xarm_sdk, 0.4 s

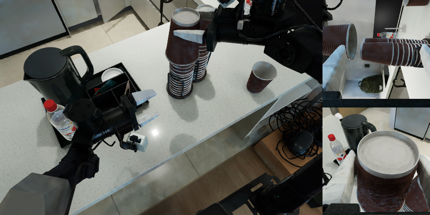R 417 -225 403, 75 63 -22, 64 -77 -4, 66. L 343 -98 253, 3 -100 0, -8 0 -100, 84. Camera 81 18 736, 44 -24 -87, -47 -88 0
right.set_servo_cartesian([417.0, -225.1, 402.6, -170.5, -77.4, 30.2])
right.set_gripper_position(568)
left.set_servo_cartesian([343.4, -98.5, 252.8, -89.9, -4.3, -178.3])
left.set_gripper_position(729)

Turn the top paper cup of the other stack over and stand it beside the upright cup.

right.set_servo_cartesian([392.7, -205.3, 357.2, -154.0, -68.3, 20.4])
right.set_gripper_position(540)
left.set_servo_cartesian([344.5, -98.7, 252.4, -90.1, 29.9, -178.3])
left.set_gripper_position(748)
